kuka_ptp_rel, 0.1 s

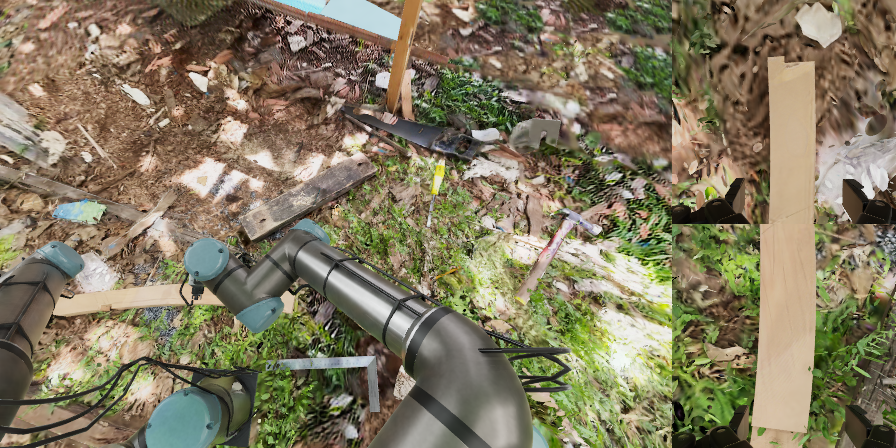R joints 142 -60 96 -126 -90 139, 281 274 86, -1 -1 -100, 100 6 -1, 80. L joints 138 -78 123 -135 -90 125, 214 741 94, 0 0 -100, 98 22 0, 81. Camera 148 34 975, 35 3 -94, 7 -100 0

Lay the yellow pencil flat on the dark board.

R: PTP_REL {A1 -2.80, A2 -2.00, A3 3.13, A4 -1.29, A5 0.14, A6 -3.98}
R: GRIP(55.9)
L: PTP_REL {A1 0.00, A2 -1.05, A3 -1.01, A4 2.06, A5 0.00, A6 0.00}
L: GRIP(80.2)
